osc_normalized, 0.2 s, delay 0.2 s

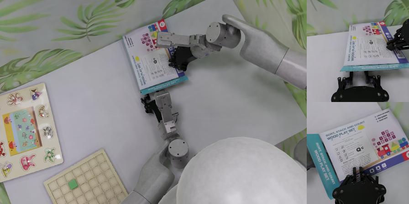R 472 -155 51, 25 45 -86, 89 -45 2, 8. L 409 -48 26, 91 -10 -41, -11 -99 -1, 28. Camera 120 92 1124, 23 -11 -97, -44 -90 0

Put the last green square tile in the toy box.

[0.000, 0.000, 0.000, 0.000, 0.000, 0.000, 0.72, -0.148, 0.239, 0.042, 0.003, 0.031, -0.199, 0.22]
